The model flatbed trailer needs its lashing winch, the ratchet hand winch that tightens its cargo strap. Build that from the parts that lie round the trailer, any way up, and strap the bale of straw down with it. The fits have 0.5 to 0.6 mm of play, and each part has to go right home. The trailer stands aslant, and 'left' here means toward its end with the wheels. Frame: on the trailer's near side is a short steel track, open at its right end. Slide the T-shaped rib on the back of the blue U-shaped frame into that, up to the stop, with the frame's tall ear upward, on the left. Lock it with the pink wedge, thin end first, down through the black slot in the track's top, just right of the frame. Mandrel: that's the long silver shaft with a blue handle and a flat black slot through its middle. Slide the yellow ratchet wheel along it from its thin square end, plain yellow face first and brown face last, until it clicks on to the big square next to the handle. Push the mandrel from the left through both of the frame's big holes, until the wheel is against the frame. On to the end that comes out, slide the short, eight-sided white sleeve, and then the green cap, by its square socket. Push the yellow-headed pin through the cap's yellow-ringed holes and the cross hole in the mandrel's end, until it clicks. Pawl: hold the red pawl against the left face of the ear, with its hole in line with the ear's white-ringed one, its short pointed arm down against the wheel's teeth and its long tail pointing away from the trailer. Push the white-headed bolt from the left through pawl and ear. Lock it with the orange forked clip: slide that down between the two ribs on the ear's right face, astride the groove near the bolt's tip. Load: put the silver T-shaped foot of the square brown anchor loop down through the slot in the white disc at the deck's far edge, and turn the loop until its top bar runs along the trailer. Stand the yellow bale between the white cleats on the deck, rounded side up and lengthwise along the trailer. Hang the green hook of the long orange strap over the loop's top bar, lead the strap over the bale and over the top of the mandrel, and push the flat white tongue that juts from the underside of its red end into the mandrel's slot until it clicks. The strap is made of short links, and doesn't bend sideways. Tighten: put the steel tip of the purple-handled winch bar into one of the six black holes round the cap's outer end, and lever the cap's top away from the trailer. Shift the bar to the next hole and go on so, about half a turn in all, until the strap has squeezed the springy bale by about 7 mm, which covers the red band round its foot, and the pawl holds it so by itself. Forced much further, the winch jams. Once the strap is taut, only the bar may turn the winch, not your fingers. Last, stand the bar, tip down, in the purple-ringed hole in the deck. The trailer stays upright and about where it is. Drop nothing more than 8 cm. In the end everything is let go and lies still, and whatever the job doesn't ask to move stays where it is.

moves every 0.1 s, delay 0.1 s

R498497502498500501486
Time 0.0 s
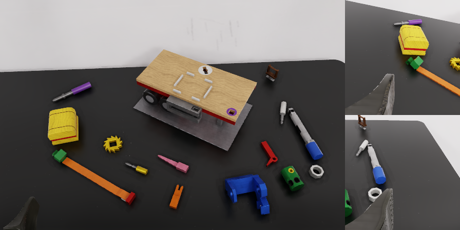C551 R591608295519534592598489484099 L432609295503532595598480503100

R497495504496499502486
R492488511492498504493
R490481518490497505500
R487480529488498508500
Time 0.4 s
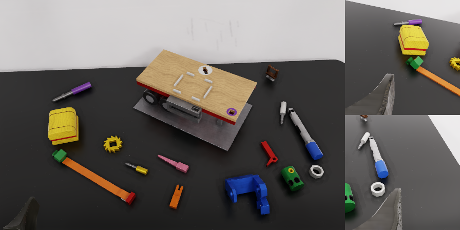C551 R590607296516544588599491486086 L432609295503532595598480503100

R486482538487498509500
R489487531491499507500
R486494532492498507500
R483501534491497509500
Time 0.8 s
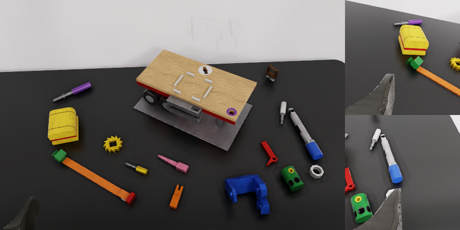C551 R586603306511557581599497489086 L432609295503532595598480503100

R485501527494497507500
R476503518498493508500
R467507510500490508500
R472506507501491506500
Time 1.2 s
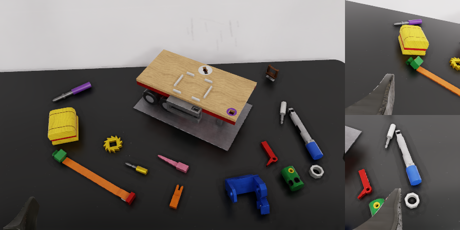C551 R579606312500563577600507494086 L432609295503532595598480503100

R470508498502490507500
R467510491503489509500
R466511488503488509500
R464509486504488510500
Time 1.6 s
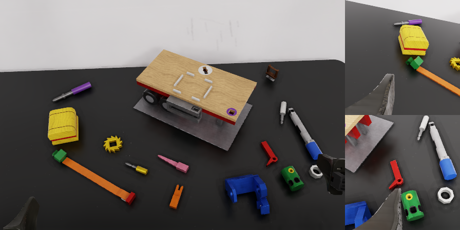C551 R568610310486563576599515506086 L432609295503532595598480503100

R463506484505487511500
R466505485505488511500
R466505484504489512500
R464506483504490513500
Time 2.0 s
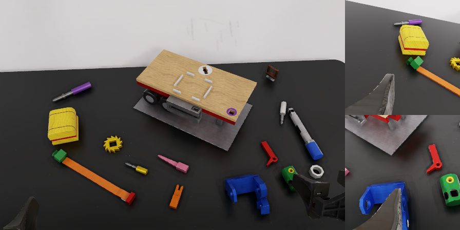C551 R557613305468558575595525520086 L432609295503532595598480503100

R471504486503492510500
R475505491503496506500
R476509494501498502500
R479514500501502495500
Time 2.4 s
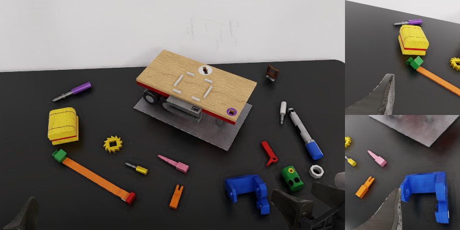C551 R545615300453552571588537531086 L432609295503532595598480503100

R485517507501507488500
R489517511503509483500
R489512512505508483500
R490509510505507484500
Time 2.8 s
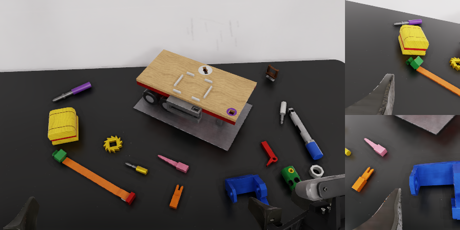C551 R540622301466559574594523524086 L432609295503532595598480503100

R494505507504504490500
R495503505504503492500
R495504503504502492500
R494504503504502491500
